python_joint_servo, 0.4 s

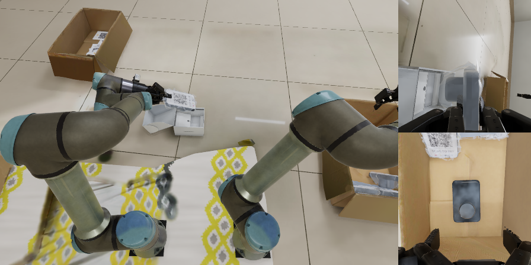R joints 29 -58 56 -88 -90 -53, 467 -770 272, 0 0 -100, 11 99 0, 88. L joints 95 -70 107 -135 -153 173, 575 156 210, 13 -88 -45, 7 -45 89, 21. Camera -126 -11 1005, 54 2 -84, 2 -100 -1
right.servo_j([0.506, -1.011, 0.975, -1.544, -1.577, -0.934])
right.gripper.move(0.088)
left.servo_j([1.655, -1.215, 1.875, -2.349, -2.663, 3.020])
left.gripper.move(0.021)

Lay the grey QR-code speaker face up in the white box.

right.gripper.move(0.087)
left.servo_j([1.639, -1.204, 1.846, -2.228, -2.664, 3.137])
left.gripper.move(0.000)
